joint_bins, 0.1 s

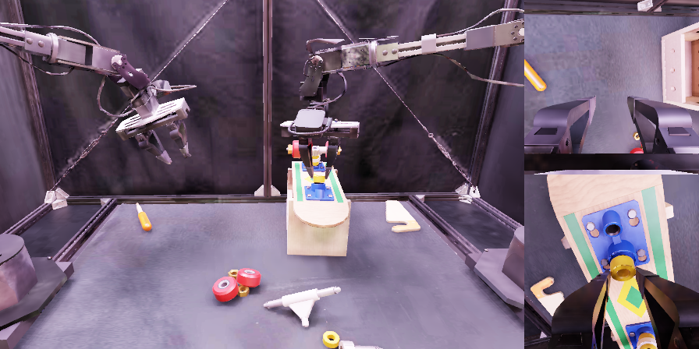R joints -27 14 -5 2 84 -97, 190 -101 172, -6 -4 -100, 36 93 -6, 22. L joints 45 -17 32 -2 46 -39, 245 202 196, 32 -38 -87, -15 -92 35, 36. Camera -467 43 409, 94 -4 -34, -4 -100 0

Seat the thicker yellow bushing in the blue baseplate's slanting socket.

128 128 128 128 128 128 0 128 128 128 128 128 128 153
